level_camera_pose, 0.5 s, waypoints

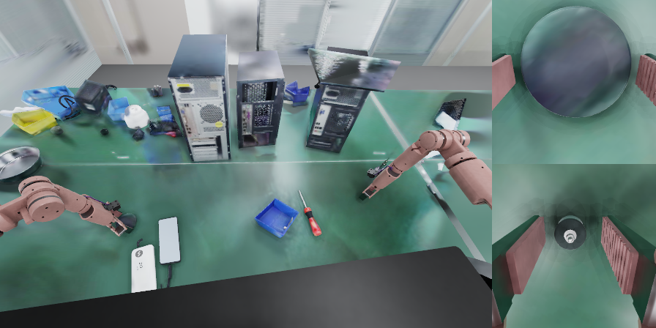R 495 734 449, -6 99 9, 75 -1 66, 41. L -430 749 326, 16 97 16, 71 0 -70, 79. Base. Head -6 50. Camera 756, 1 78 63, 100 -2 0
R624683362494599509575499566041 L392687331516597516571500430079 B500500500 E500500

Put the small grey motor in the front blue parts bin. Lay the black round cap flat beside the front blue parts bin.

R624683362494599509575499566005 L394686333516597517571500430053 B500500499
